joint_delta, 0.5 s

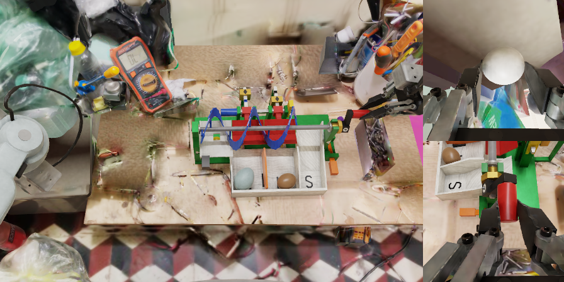R joints 8 37 -63 59 37 15 -66, 505 -270 163, -1 64 -77, 100 3 1, 17. L joints 55 -49 -13 -88 89 -11 78, 407 532 68, 18 57 -81, -87 47 14, 41. Camera 103 46 844, 44 1 -90, 1 -100 -1

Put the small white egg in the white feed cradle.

R500500500500500500500483 L506507492454486496539459
